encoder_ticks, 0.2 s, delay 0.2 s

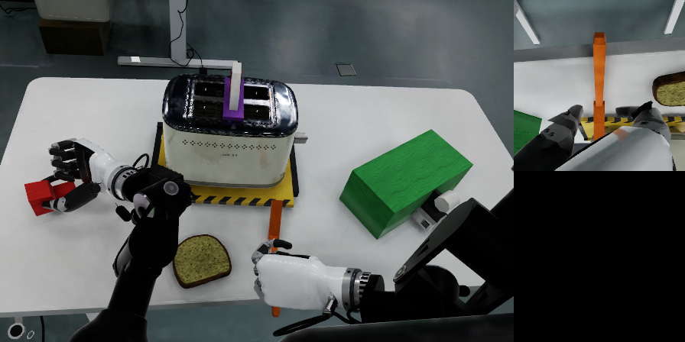R joints 101 4 -35 114 -125 19 -44, 292 49 59, 61 -6 -79, 10 100 0, 33, tips 23 127 185, 26 178 204, 3 129 154, -17 138 147, -37 148 142. L joints -31 -1 -77 -67 -89 -51 -40, 455 437 64, -19 89 -41, 98 21 0, 37, tips -25 101 198, -29 172 207, -4 124 152, 14 136 145, 32 148 139. Camera -3 196 690, 62 -16 -77, -11 -99 12
3195,2089,1651,3347,622,2265,1551,33,23,127,185,26,178,204,3,129,154,-17,138,147,-37,148,142,1697,2036,1169,1283,1035,1472,1587,37,-25,101,198,-29,172,207,-4,124,152,14,136,145,32,148,139

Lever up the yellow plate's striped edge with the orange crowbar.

3161,2089,1661,3345,610,2289,1553,30,23,127,185,26,179,204,3,129,154,-17,138,147,-37,148,142,1699,2038,1172,1280,1038,1471,1587,23,-25,101,198,-29,172,207,-4,124,152,14,136,145,32,148,139
